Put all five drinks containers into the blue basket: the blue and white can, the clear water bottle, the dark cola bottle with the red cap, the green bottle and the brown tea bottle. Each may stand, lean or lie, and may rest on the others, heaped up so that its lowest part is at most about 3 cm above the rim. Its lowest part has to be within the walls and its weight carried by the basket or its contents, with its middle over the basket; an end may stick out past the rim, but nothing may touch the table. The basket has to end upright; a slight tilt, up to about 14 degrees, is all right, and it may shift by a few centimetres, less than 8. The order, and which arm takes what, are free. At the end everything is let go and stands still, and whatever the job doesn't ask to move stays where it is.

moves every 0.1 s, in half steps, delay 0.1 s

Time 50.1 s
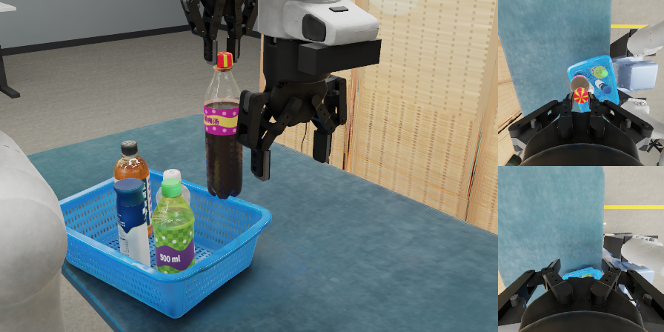C523 R513566403500600499419500441085e411481342 L488546465498600497419497441029e371474457

L466590471505492493490
L479598486505492493490
L489600497505492493490
L496594501505494493490
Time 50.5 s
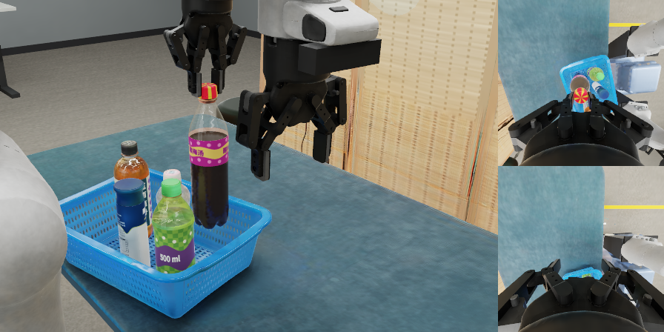C523 R513566403500600499419500441085e411481342 L482560460498600498419497441029e367474455

L500586503503494494490
L506576503503494494490
L507568502503494494490
L510560502503494494490
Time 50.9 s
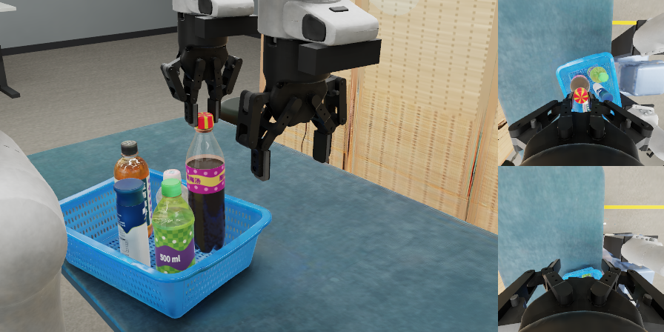C523 R513566403500600499419500441085e411481342 L481570460498600498420497440029e368474455

L510554502503494494490
L510546502503496494490
L510542502505496493490
L508538500505496493490
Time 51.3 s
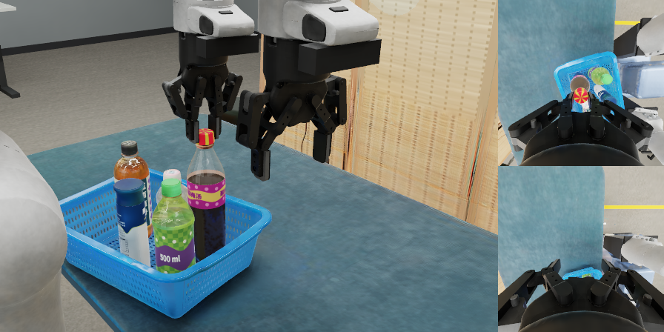C523 R513566403500600499419500441085e411481342 L482576460498600497420497440029e370474456

L507534502506496495490
L507528502504496496490
L508526503504496496490
L510524505506496495490
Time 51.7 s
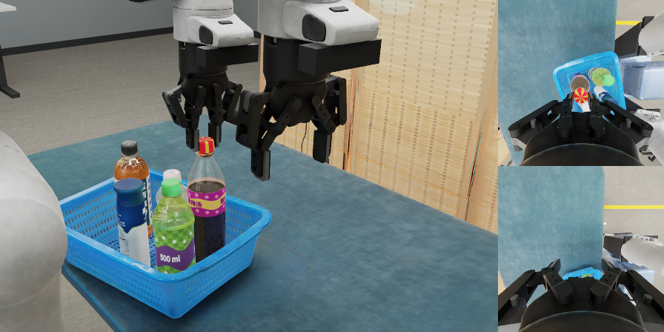C523 R513566403500600499419500441085e411481342 L481579460498600497420497440029e371474456

L510520505506496495490
L507516505506496495490
L507512507506496495529
L506510513506496495529
